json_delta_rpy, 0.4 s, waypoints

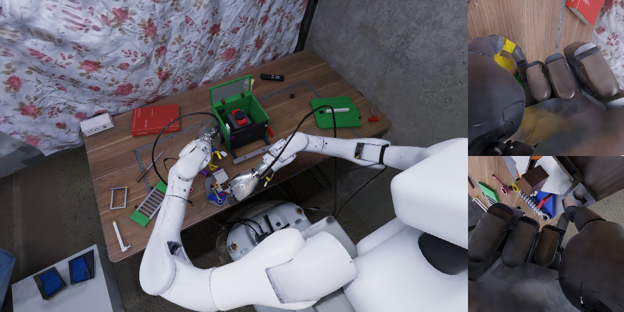R 336 185 35, 34 24 -91, 1 -97 -25, 0, tips -53 -158 224, -56 -164 223, -25 -142 141, -5 -144 132, 11 -151 128. L 559 215 104, 29 39 -87, 84 -54 3, 12, tips -66 153 213, -67 177 217, -35 149 126, -22 154 116, -3 163 109. Camera 30 341 963, 46 -23 -86, -45 -89 0

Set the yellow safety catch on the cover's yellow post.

{"right": {"position": {"x": -0.5, "y": -0.1, "z": -0.4}, "rotation": {"roll": 0.0, "pitch": -0.4, "yaw": -0.1}, "thumb": {"thumb_x": -0.2, "thumb_y": 0.2, "thumb_z": 0.1}, "little": {"little_x": 0.0, "little_y": -0.1, "little_z": -0.1}}, "left": {"position": {"x": -30.1, "y": -12.8, "z": 9.3}, "rotation": {"roll": -0.1, "pitch": -1.0, "yaw": -17.3}, "grip": 0.00}}
